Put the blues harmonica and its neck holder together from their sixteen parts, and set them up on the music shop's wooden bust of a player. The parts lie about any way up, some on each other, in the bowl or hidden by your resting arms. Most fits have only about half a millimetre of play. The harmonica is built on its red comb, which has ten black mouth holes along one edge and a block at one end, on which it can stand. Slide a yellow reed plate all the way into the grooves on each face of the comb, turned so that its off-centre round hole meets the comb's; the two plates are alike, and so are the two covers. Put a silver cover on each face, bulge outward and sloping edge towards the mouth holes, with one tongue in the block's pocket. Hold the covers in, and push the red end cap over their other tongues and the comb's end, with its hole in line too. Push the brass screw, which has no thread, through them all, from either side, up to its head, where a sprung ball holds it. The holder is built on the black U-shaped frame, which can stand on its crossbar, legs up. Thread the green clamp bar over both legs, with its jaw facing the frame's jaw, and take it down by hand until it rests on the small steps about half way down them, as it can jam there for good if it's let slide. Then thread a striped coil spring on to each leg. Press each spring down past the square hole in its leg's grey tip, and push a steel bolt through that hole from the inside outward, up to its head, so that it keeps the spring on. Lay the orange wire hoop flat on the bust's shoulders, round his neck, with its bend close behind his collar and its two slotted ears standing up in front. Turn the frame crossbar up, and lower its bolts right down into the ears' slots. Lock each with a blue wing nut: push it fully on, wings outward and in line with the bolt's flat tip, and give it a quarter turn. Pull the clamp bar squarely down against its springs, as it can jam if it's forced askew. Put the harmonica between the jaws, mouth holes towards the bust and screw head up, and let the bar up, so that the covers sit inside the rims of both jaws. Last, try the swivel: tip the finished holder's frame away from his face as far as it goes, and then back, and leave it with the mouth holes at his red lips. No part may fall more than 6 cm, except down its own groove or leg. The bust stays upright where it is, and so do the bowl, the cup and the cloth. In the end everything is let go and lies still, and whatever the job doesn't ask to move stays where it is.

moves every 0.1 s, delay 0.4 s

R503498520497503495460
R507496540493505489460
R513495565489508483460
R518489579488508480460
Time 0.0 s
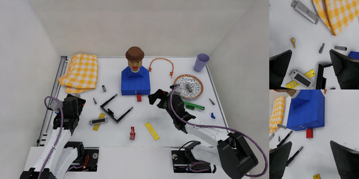C558 R528700364466532588582557511095 L410707352458559569546448572096

R526496579486507478465
R534508573482507477480
R542520564479506476500
R548525558477505477500
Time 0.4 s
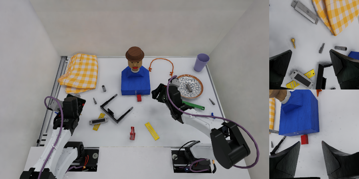C558 R530701377475543587587550501045 L410707352458559569546448572096

R555531551476504478500
R561533545476504479500
R560534532477503481500
R558532523478502483500
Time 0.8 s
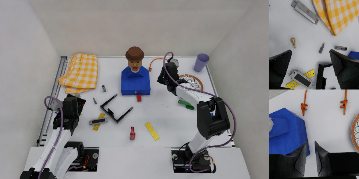C558 R539702402491559580594533486017 L410707352458559569546448572096

R540521508484501487500
R523508500490500491500
R511498494495499493500
R504491498499499495500
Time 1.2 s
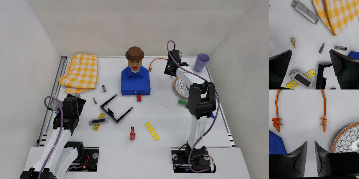C558 R556713419506575565596514476017 L410707352458559569546448572096

R503488503501499496500
R503488504502500496500
R502488505502500497500
R501493503
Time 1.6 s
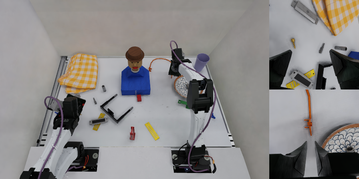C558 R564719419511583555596505474017 L410707352458559569546448572096

R500497500
hold
hold
hold
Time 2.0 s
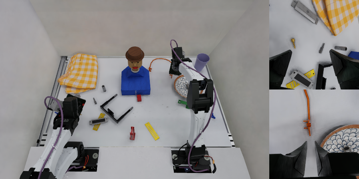C558 R565716420513582556597503474017 L410707352458559569546448572096

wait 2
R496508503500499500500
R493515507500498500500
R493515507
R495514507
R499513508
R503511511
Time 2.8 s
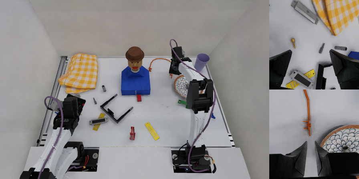C558 R565716420514582556597502474017 L410707352458559569546448572096

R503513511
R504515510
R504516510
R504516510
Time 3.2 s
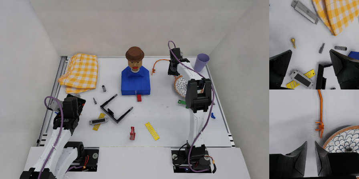C558 R563720420513582555597501476017 L410707352458559569546448572096

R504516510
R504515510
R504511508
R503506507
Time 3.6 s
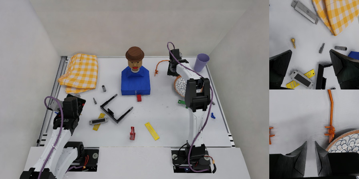C558 R563723422513582556597500476017 L410707352458559569546448572096

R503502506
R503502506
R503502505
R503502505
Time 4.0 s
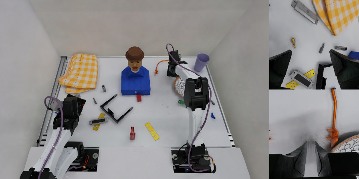C558 R563727423513582555597500477017 L410707352458559569546448572096

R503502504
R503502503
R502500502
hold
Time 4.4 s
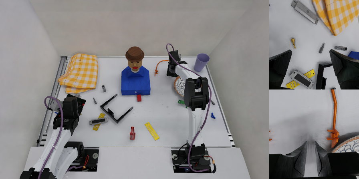C558 R563727424513582556597500477017 L410707352458559569546448572096

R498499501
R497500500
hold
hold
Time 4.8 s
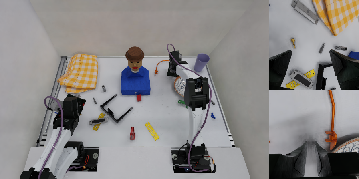C558 R564728424513582556597501476017 L410707352458559569546448572096

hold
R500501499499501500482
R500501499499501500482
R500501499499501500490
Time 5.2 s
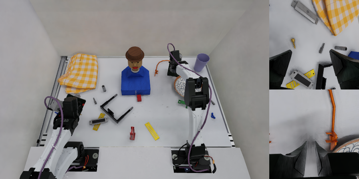C558 R564727425512581557597502476017 L410707352458559569546448572096

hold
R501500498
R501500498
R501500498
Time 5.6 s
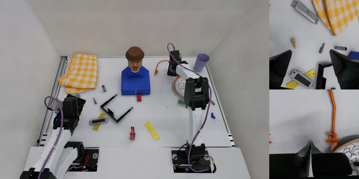C558 R564727425512581557597502476000 L410707352458559569546448572096

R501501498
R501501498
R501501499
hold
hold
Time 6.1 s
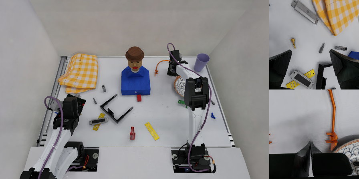C558 R564727425512582556597502476000 L410707352458559569546448572096

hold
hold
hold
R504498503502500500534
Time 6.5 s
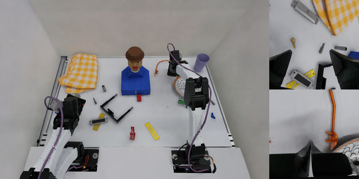C558 R564728425512582556597502476000 L410707352458559569546448572096

R507496505503500500534
R509494508504500499528
R511492510505499499500
R513491512506499499500
R513489514506499499500
R512488514507498499500
R511487514507498499500
